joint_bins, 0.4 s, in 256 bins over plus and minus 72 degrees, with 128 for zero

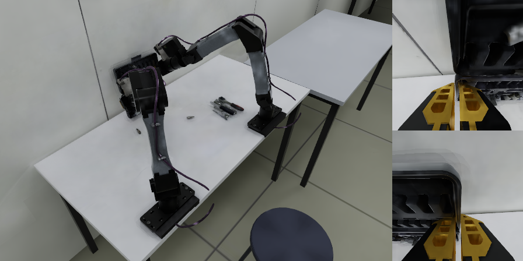R joints 27 107 73 0 24 17, 494 -132 163, 85 -2 -52, -4 -100 -3, 4. L joints -32 115 69 8 -25 -16, 479 93 95, 83 -2 -56, -4 -100 -3, 4. Camera -422 658 854, 48 -56 -67, -75 -66 0

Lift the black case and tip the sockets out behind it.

132 126 104 171 135 119 0 126 134 113 170 123 138 0
